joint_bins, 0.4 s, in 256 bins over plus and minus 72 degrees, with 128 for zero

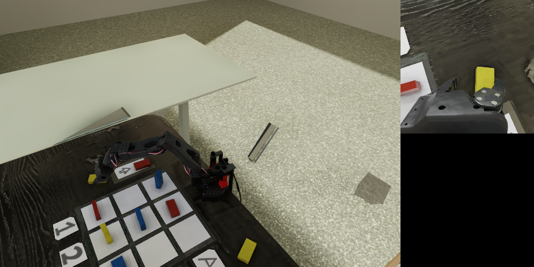R joints 28 43 -31 40 -75, 311 -173 46, 54 -28 -79, -32 -94 11, 49. Camera 278 481 703, -36 -68 -64, -88 47 0

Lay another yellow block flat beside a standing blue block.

132 138 112 137 129 108
